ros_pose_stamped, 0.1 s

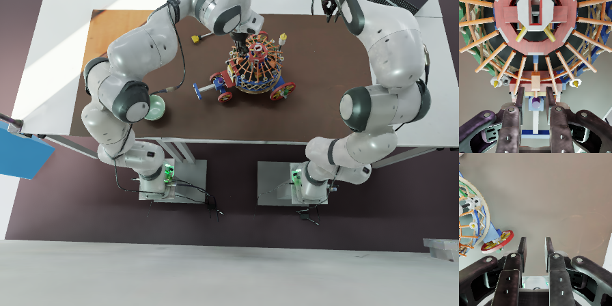R 543 -371 375, -2 -5 -100, 2 -100 5, 24. L 465 -15 261, 4 -7 -100, -91 -41 0, 26. Camera -219 11 1142, 25 1 -97, 3 -100 0
right_pose: {position: {x: 0.5434, y: -0.3714, z: 0.3755}, orientation: {x: 1.000, y: 0.009, z: -0.010, w: 0.024}}
right_gripper: {position: 0.0238}
left_pose: {position: {x: 0.4654, y: -0.0146, z: 0.2607}, orientation: {x: 0.840, y: -0.541, z: 0.035, w: 0.019}}
left_gripper: {position: 0.0260}

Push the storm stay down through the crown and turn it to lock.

right_pose: {position: {x: 0.5432, y: -0.3714, z: 0.3756}, orientation: {x: 1.000, y: 0.009, z: -0.010, w: 0.025}}
right_gripper: {position: 0.0231}
left_pose: {position: {x: 0.4623, y: -0.0102, z: 0.2661}, orientation: {x: 0.840, y: -0.541, z: 0.027, w: 0.017}}
left_gripper: {position: 0.0261}
